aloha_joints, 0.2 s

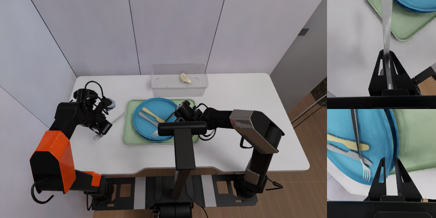R joints 53 105 -67 21 -2 91, 239 -24 55, 29 37 -88, -56 -68 -47, 16. L joints -3 79 -68 56 -13 36, 226 282 138, 29 -23 -93, -64 -77 -1, 8. Camera -156 49 843, 55 -1 -84, -2 -100 -1
[-0.049, 1.385, -1.178, 0.982, -0.222, 0.628, 0.08, 0.926, 1.834, -1.168, 0.373, -0.039, 1.592, 0.16]

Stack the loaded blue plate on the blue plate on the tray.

[-0.082, 1.385, -1.168, 0.961, -0.213, 0.595, 0.00, 0.919, 1.751, -1.170, 0.460, -0.046, 1.606, 0.16]
